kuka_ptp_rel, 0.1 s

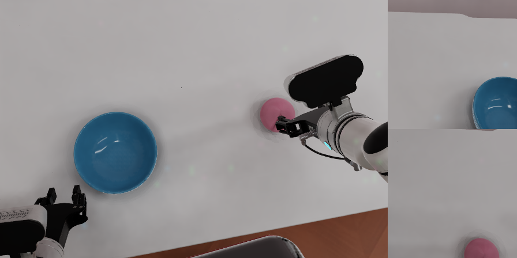R joints 65 71 -2 122 25 -57 -67, 309 -182 159, 40 7 -91, 18 -98 1, 62. L joints -35 -80 22 -126 32 83 47, 253 220 144, 64 -11 -76, -8 -99 8, 34. Camera 109 36 1068, 22 -4 -97, -18 -98 0

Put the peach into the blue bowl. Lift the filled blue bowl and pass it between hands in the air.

R: PTP_REL {A1 0.60, A2 -0.01, A3 0.00, A4 -0.22, A5 1.20, A6 0.69, A7 -0.53}
L: PTP_REL {A1 -0.21, A2 -0.24, A3 -0.35, A4 -0.59, A5 -1.26, A6 0.46, A7 0.61}
L: GRIP(34.3)
